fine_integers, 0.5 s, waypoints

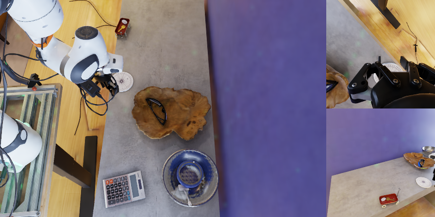R 294 253 20, 0 0 -100, -67 74 0, 61. Camera 492 -321 937, 3 45 -89, 100 -7 0
29362,25334,1993,11332,-29289,-30,6071

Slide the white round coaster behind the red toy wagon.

30317,26250,949,11264,-29266,-6,6064
